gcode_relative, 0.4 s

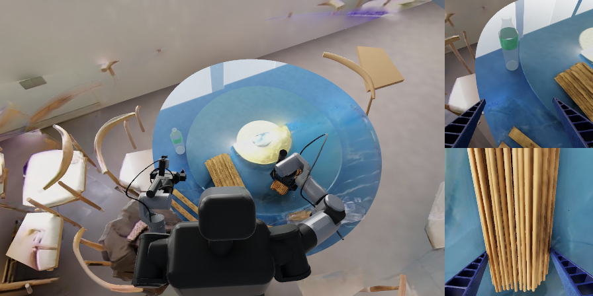R 394 -350 15, 12 -11 -99, -65 -76 1, 89. L 440 224 191, 82 -11 -56, -14 -99 0, 103. Camera -129 -11 1348, 50 -2 -86, -5 -100 -1

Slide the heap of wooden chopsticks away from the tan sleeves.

T1 G91 G1 X17.1 Y-7.4 Z-0.3 A-2.5 B-3.2 C2.5 S84.4
